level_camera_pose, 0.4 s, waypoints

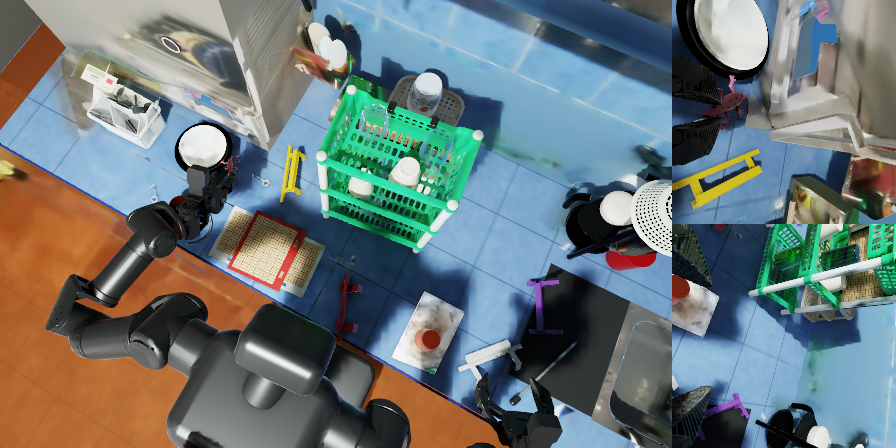R 388 1065 -45, 9 58 81, 99 0 -11, 95. L -320 1244 503, 22 60 77, 96 -1 -27, 15. Camera 1435, 0 96 27, 100 0 0
R597766239509558581599500489095 L420811376522560577596499473015

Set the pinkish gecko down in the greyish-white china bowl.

L389822401514572568598500479000
